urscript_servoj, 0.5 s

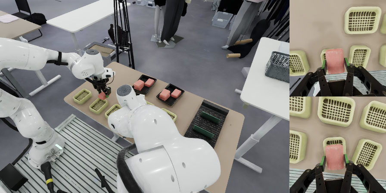R joints 30 0 20 -135 -14 145 48, 375 -4 76, 24 6 -97, 24 -97 0, 55. L joints -14 -16 -4 -145 0 129 -20, 412 288 97, 1 1 -100, 5 -100 -1, 55. Camera -68 -365 900, 57 37 -74, 54 -84 0
servoj([0.5187, -0.0026, 0.3433, -2.3559, -0.2510, 2.5376, 0.8431]) # right
rq_move(85) # right
servoj([-0.2461, -0.2769, -0.0658, -2.5354, 0.0080, 2.2572, -0.3456]) # left
rq_move(84) # left

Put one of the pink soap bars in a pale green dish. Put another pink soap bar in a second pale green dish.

servoj([0.5199, -0.0026, 0.3423, -2.3554, -0.2511, 2.5366, 0.8431]) # right
rq_move(159) # right
servoj([-0.2477, -0.4011, -0.0427, -2.7161, -0.0064, 2.3018, -0.3036]) # left
rq_move(158) # left
